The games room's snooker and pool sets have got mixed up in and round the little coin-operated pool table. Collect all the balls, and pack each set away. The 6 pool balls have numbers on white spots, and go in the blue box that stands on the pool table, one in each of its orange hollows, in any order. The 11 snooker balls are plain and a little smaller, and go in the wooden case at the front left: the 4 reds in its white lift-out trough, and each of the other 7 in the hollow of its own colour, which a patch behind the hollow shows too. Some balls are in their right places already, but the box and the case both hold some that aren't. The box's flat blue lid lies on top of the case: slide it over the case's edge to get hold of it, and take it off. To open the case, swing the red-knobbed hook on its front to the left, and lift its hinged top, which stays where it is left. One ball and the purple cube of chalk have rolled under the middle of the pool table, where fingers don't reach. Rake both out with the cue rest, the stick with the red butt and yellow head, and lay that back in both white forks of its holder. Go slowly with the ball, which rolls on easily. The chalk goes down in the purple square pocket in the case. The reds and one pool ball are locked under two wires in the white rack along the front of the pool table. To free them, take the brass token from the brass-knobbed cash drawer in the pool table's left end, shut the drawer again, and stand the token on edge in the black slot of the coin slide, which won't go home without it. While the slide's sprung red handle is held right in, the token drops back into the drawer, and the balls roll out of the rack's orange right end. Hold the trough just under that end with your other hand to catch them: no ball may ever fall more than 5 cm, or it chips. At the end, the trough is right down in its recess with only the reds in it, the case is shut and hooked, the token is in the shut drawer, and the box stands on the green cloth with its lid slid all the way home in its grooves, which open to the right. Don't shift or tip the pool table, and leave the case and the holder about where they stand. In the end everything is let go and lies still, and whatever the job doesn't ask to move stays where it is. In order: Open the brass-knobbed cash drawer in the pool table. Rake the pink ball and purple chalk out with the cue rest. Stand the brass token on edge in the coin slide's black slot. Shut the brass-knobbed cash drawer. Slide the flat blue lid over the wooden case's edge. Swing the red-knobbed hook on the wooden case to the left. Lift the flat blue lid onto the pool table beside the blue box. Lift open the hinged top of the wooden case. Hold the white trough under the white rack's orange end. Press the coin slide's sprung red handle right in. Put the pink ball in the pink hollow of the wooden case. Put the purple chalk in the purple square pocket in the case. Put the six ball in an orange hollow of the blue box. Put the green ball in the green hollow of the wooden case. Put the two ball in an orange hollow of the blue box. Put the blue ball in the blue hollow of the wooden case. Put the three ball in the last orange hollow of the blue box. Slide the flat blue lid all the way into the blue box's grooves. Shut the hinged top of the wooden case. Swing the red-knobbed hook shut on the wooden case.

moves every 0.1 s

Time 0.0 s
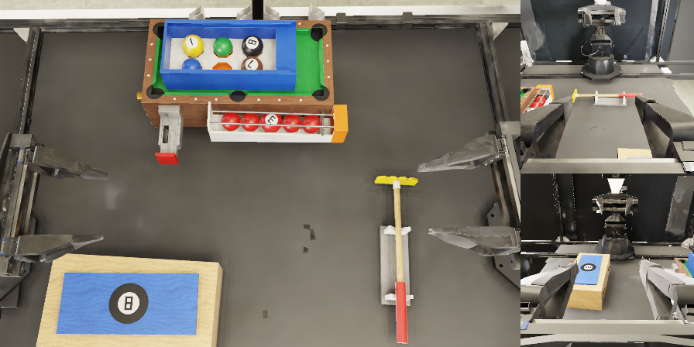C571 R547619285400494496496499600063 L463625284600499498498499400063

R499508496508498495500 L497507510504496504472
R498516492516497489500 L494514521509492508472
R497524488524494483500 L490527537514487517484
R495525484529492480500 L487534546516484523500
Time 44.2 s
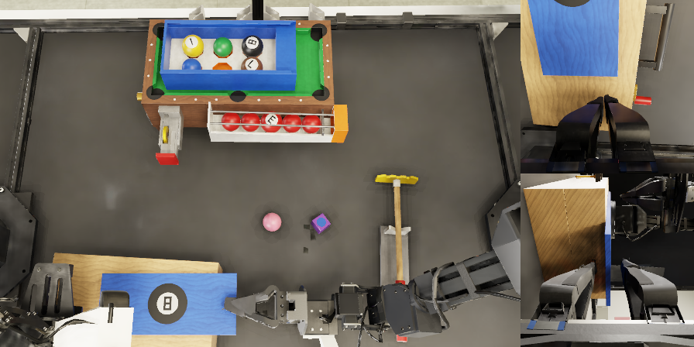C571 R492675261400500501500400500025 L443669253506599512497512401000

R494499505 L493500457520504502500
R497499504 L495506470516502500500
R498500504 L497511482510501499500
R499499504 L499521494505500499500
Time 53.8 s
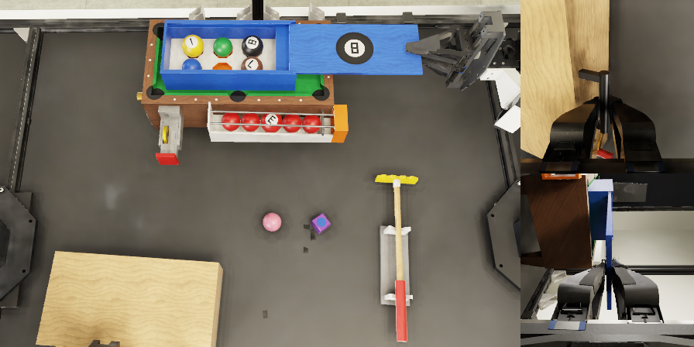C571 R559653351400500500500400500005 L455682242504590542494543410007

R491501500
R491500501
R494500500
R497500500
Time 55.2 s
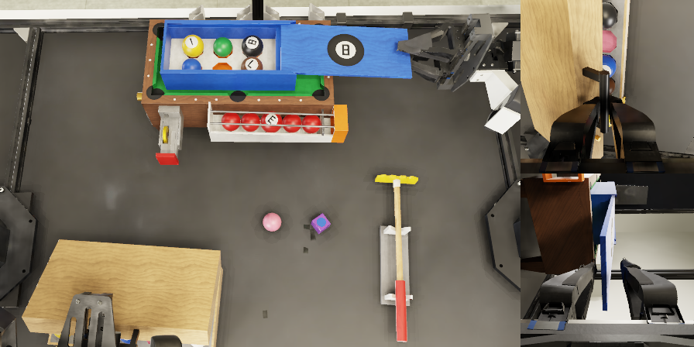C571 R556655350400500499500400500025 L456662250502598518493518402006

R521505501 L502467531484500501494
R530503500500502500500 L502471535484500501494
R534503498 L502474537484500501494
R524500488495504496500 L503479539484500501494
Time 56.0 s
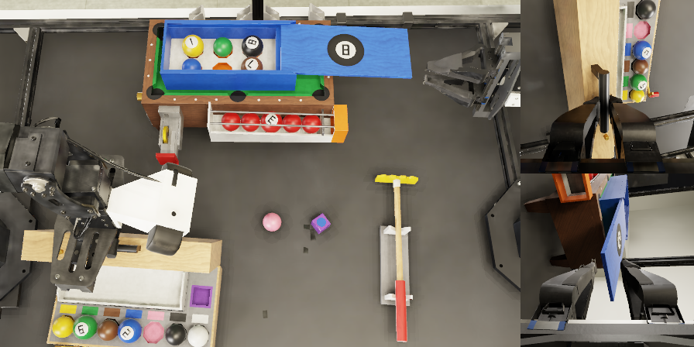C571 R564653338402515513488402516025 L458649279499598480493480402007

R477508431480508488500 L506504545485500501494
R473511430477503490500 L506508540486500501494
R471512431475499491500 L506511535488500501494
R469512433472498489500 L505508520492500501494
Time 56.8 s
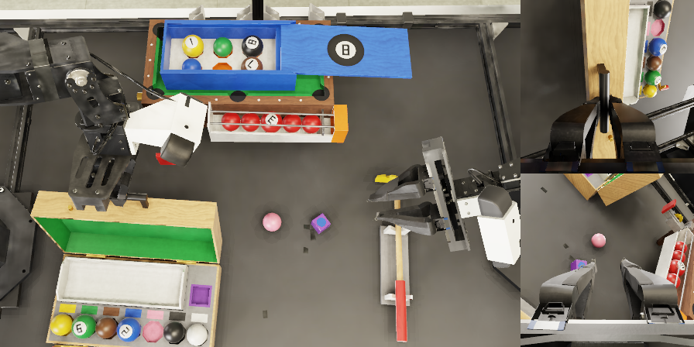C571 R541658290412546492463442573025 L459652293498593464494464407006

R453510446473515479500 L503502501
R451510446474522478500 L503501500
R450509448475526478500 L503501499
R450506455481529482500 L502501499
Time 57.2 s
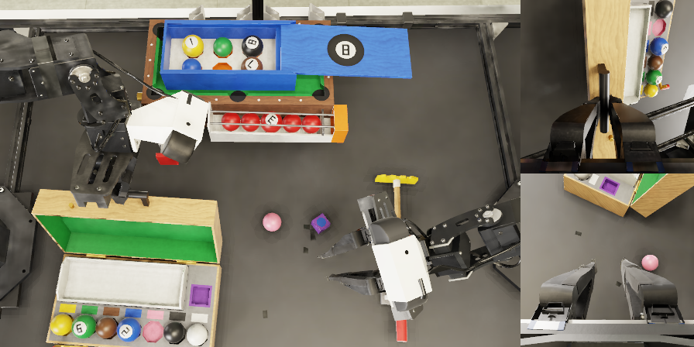C571 R526661274424564493473477593025 L459652294498593463494463407006

R453505459483530484500 L502500498
R461503468487527489500 L502500498
R469501475490522492500 L502500498
R481498487495512496500 L502500498
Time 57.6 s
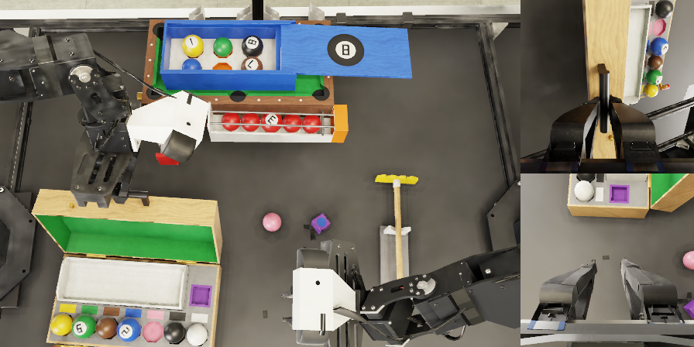C571 R512665260436577505506499600025 L459652294498593463494463407006

R490496495498505499500 L502500498
R495494500 L502500498
R496495501 L502500498
R496495501 L502500498
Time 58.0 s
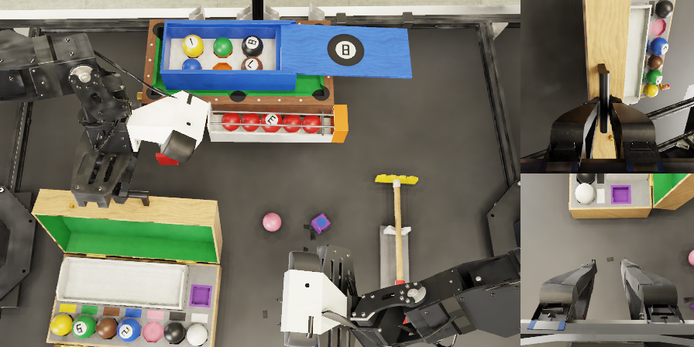C571 R511665259437578505509500600025 L459652294498593463494463407006

R496495501 L502500498
R498496501 L502500498
R499497501 L502500498
R499498501 L502500498
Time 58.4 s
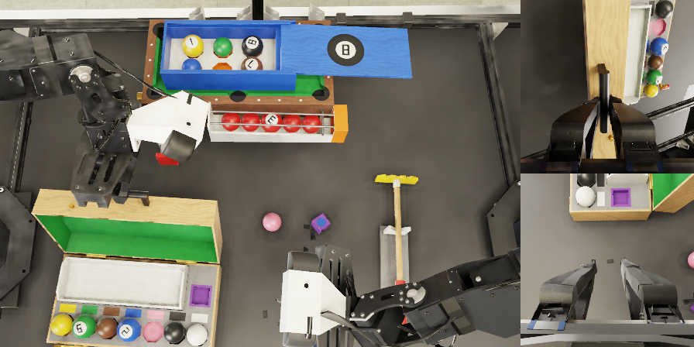C571 R510664259437577506509500600025 L459652294498593463494463407006

R499498501 L502500498
L502500498
L502500498
L502500498
L502500498
L502500498
L502500498
L502500498
R500499500500500500488 L502500498500501500514
R500499500500500500488 L502500498500501500514
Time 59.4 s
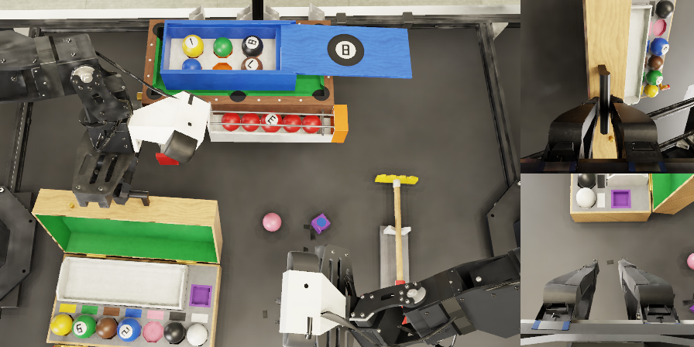C571 R510664259436577506508500600018 L459653294497593463494463407013

R500500500500500500492 L501499498500501500511
L501498499
L500498500
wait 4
R488503501501501498500 L500487500501498500500
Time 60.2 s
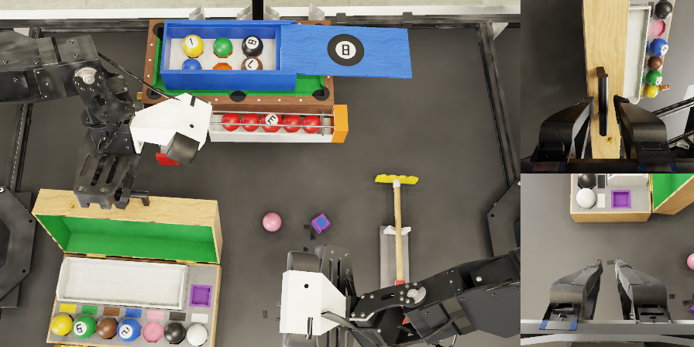C571 R510664259436577506508500600013 L459652294497593463493463407019

R476505502502502497500 L500476501502496499500
R460510505503503495500 L501476502505490500500
R448513506503504493500 L502482504507485500500
R438514506501504493500 L503490505506485500500
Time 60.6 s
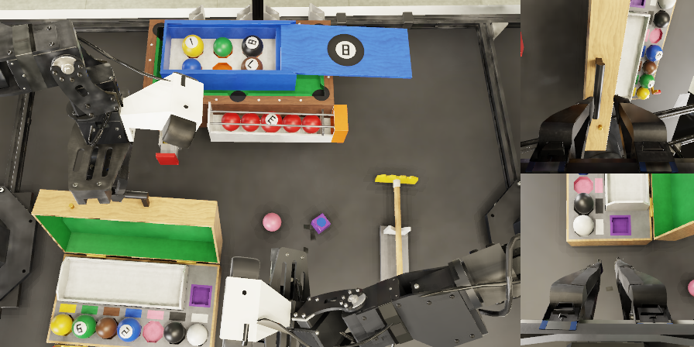C571 R494666260441580510510495599013 L460645294501595468507468405019

R434514507500504493500 L503496507505486501500
R431515507498502495500 L505500511506480503500
R431513506497501496500 L508502514508474504500
R436511506496499498500 L510504518509469504500
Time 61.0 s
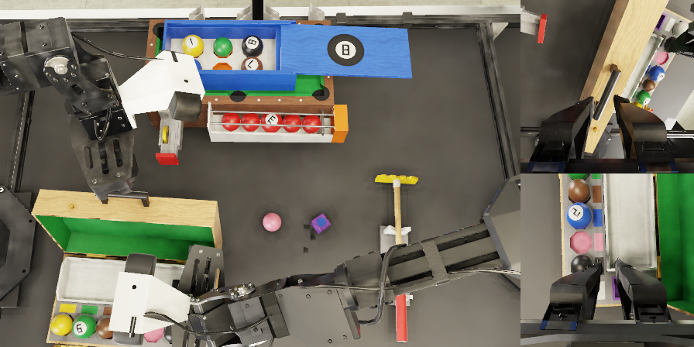C571 R470671262446584510511496599013 L462645298505597476534476409019

R441510506496498500500 L511505520509465505500
R455510504496498501500 L510506518507470504500
R467511501497498501500 L508507515506477503500
R482505499 L507510512506478504500
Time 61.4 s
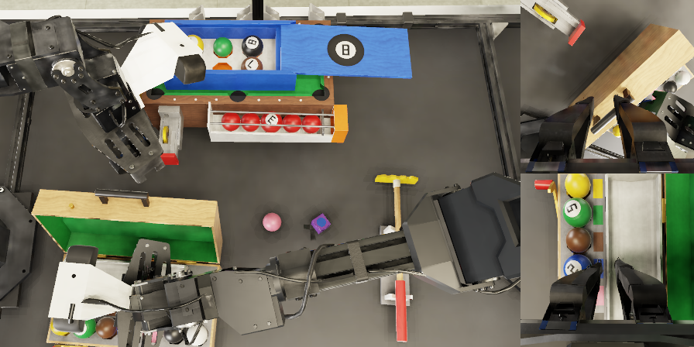C571 R455676264446584506509499600013 L464646303507599485563484424019

R492499498 L506514510506476505500
R497493498 L506519511507471505500
R499494499 L505523513508465506500
R499494499 L504527514508462506500
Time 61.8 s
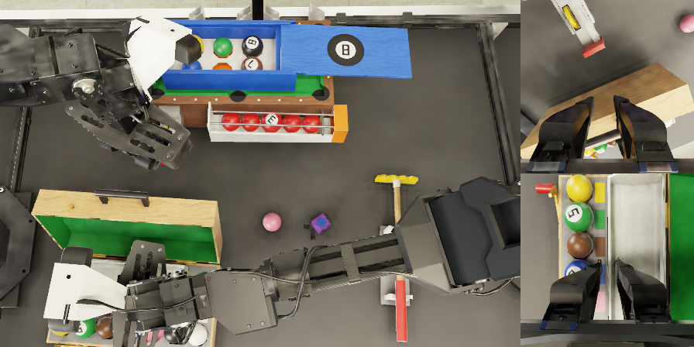C571 R454677263446584505508499600013 L468651307506600497591493459019

R499494499 L503529514509462506500
R499494500 L502526512508468504500
R500495500 L501522510507475503500
R500496500 L498515507504486503500
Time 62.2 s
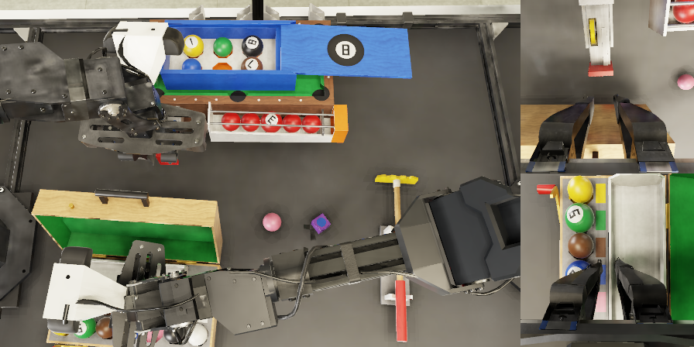C571 R454677263446584505508500600013 L470658310503600506600497496019

R500496500 L497510504502495503500
R500496500 L496507502
R500496500 L496506501
R500497500 L496505501
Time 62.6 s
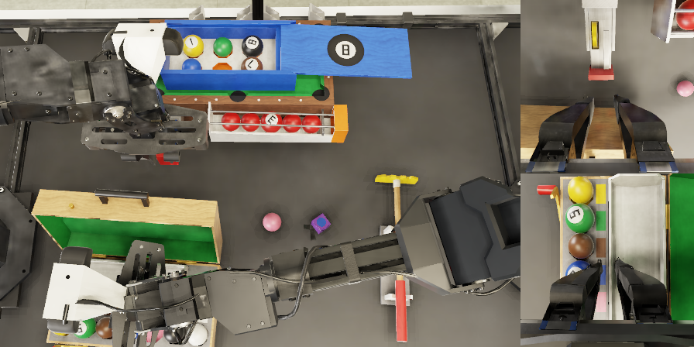C571 R453677263446584505508500600013 L470658310502600507600498498019

R500498500 L496505501
L497504501
L498503500
L498502500
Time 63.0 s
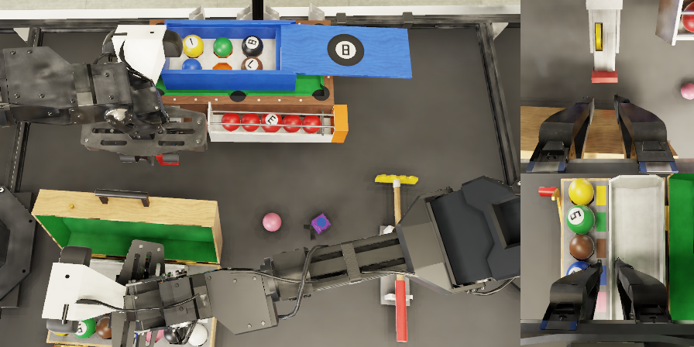C571 R453676263446584505508500600013 L469660311500600507600500498019

hold
hold
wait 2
R501507501
R501515502
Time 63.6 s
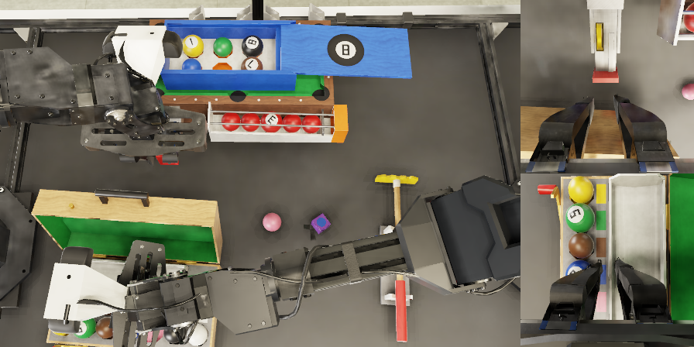C571 R454677263446584504508500600013 L469660311500600507600500498019

R500519502
R500521502
R500516502
R501513501
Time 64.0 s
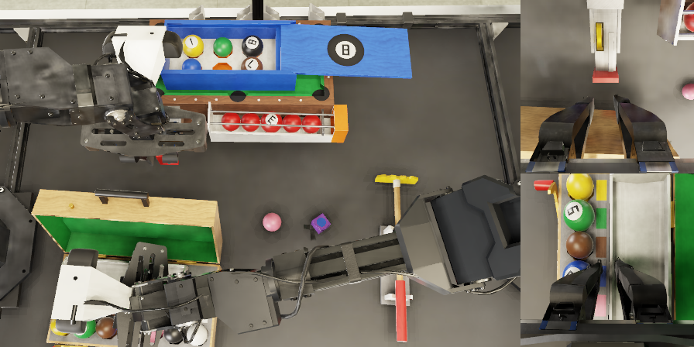C571 R453680263444583504507500600013 L469660311500600507600500498019

R501512501
R501512503
R501511501
R501511502
R501510501
R501508501
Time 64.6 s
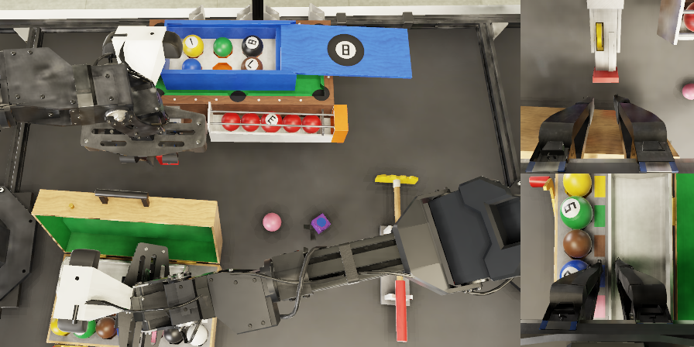C571 R454682263445584504508500600013 L469660311500600507600500498019

R501504501
R500502501
hold
hold
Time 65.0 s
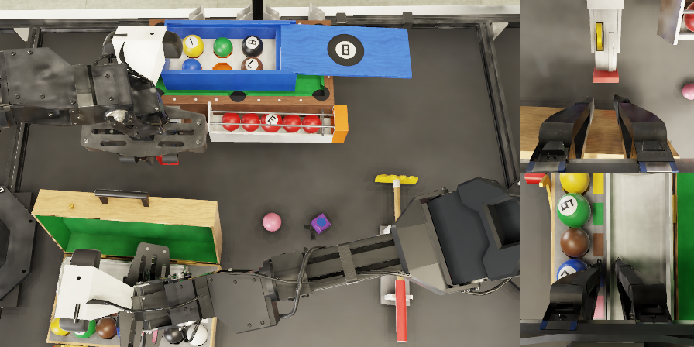C571 R454683264446584505508500600013 L469660311500600507600500498019

hold
R500499500500500499487
R500499500500500499487
hold
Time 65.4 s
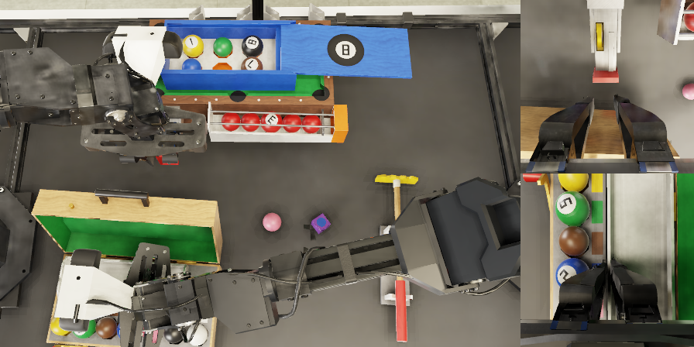C571 R454683264447584505508500600003 L469660311500600507600500498019

R499498500
R499498499
R499498499
hold
hold
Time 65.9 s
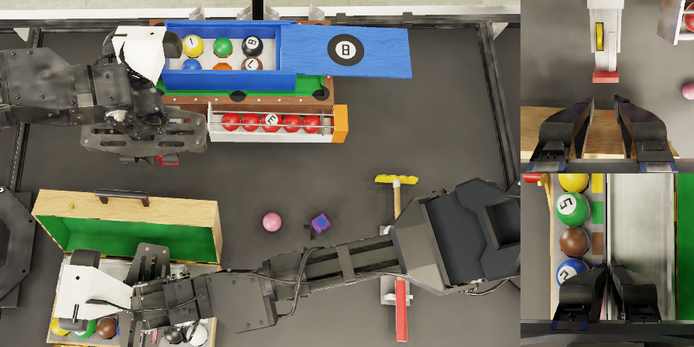C571 R454683264447584505508500600003 L469660311500600507600500498019

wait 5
R499497500
R499495500
R499492500
R498491500
R498491500
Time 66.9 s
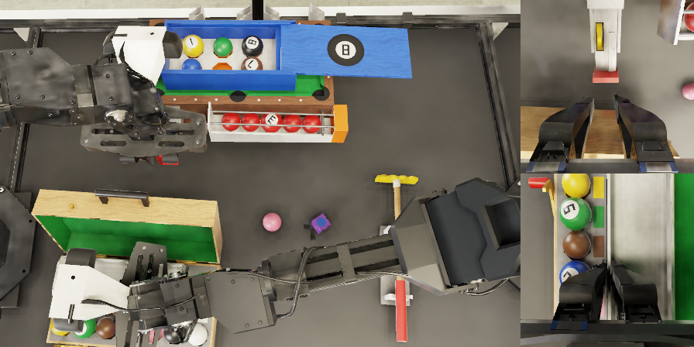C571 R453681264447584505508500600003 L469660311500600507600500498019

R499492500
R500496501
R500497501
R500488501
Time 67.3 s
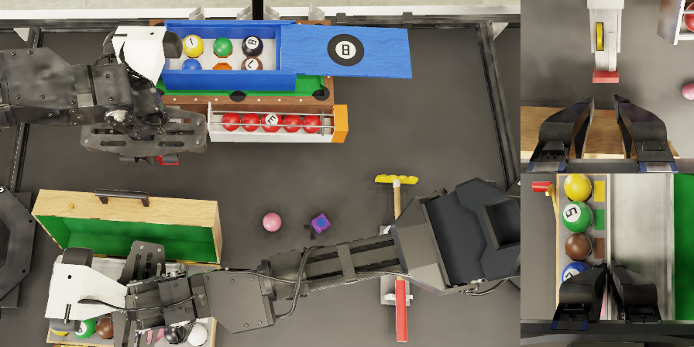C571 R453679263446584505508499600003 L469660311500600507600500498019

R500478501
R507477499501500501498
R515480498
R532482494503501503498
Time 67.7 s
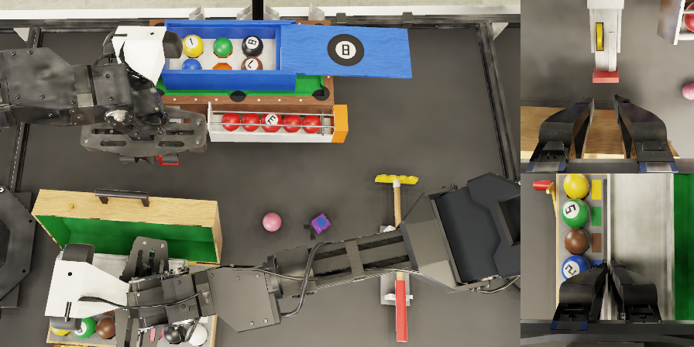C571 R456675265447585506509498600003 L469660311500600507600500498019

R545484489504501504498
R558487484504500504498
R566490482504499504498
R570492485503499504498
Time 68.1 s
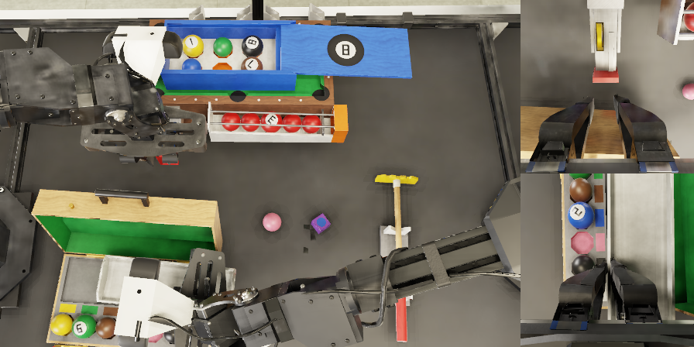C571 R476671261443582511511495599003 L469660311500600507600500498019

R571494489502499504498
R572497491502499503498
R572498491502498503498
R572501492502498502498
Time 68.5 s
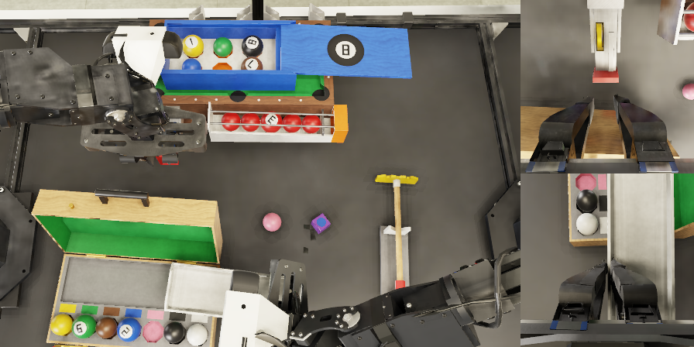C571 R497669258440579512513495599003 L469660311500600507600500498019

R572502492502498502498
R571504502
R571506511502497501498
R565510529
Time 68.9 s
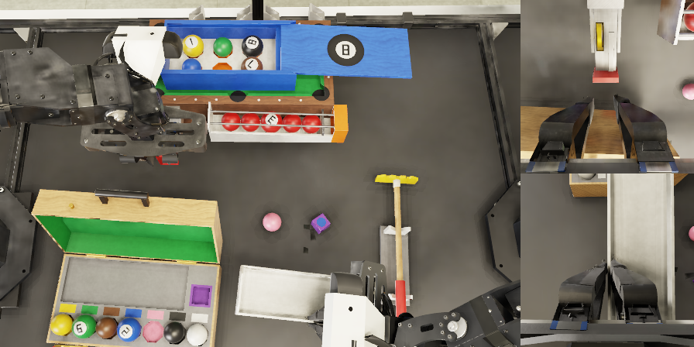C571 R523667258436576510511496599003 L469660311500600507600500498019

R559513540501498499498
R552515550
R548517556501499497498
R548518558501499497498
